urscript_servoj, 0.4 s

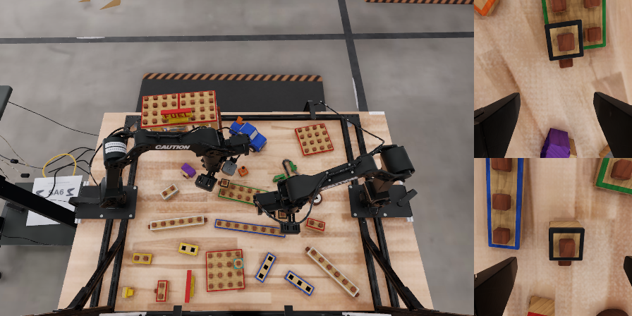R joints 10 103 68 -54 1 10, -51 -150 67, 1 1 -100, 100 -1 1, 80. L joints 14 114 88 -64 1 35, 86 100 88, -2 1 -100, -93 36 2, 55. Camera -296 6 1050, 42 1 -91, 0 -100 -1
servoj([0.1788, 1.7994, 1.1841, -0.9457, 0.0159, 0.1766]) # right
rq_move(0) # right
servoj([0.2359, 1.9962, 1.5294, -1.1158, 0.0252, 0.6151]) # left
rq_move(79) # left

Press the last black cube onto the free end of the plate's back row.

servoj([0.1774, 1.8186, 1.1967, -0.9555, 0.0024, 0.1701]) # right
rq_move(77) # left
